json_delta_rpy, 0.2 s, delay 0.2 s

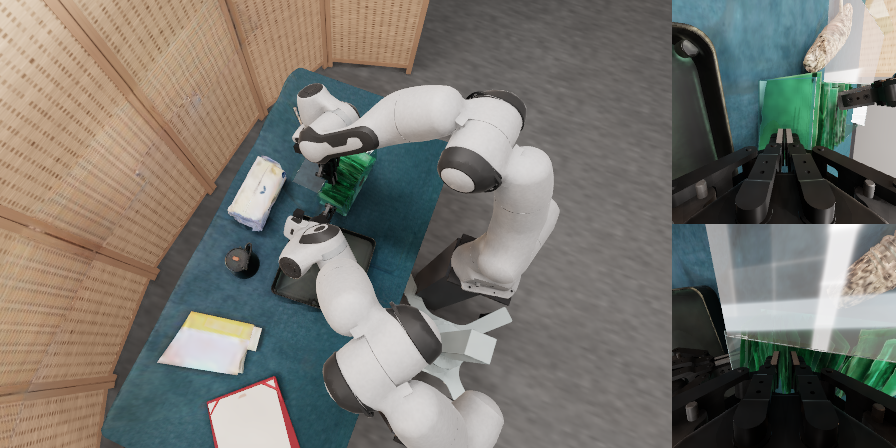R 527 -313 103, -28 25 -93, -7 -97 -24, 11. L 490 -221 67, -2 -77 -64, -2 -64 77, 1. Camera 313 155 1272, 12 -27 -96, -92 -39 0

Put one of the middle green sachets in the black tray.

{"right": {"position": {"x": -0.3, "y": 0.7, "z": 0.4}}, "left": {"grip": 0.00}}
